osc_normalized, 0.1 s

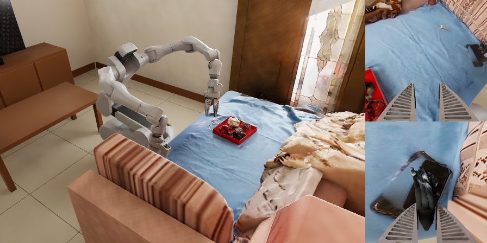R 507 -409 93, -7 -22 -97, 1 -98 22, 39. L 617 107 246, 24 -50 -83, -62 -74 27, 52. Camera 1319 -1300 1257, -46 69 -56, 83 55 0

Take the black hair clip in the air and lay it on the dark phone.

[-0.004, -0.017, -0.012, -0.006, 0.005, -0.021, 0.42, 0.006, -0.007, 0.010, -0.003, -0.005, -0.002, 0.10]
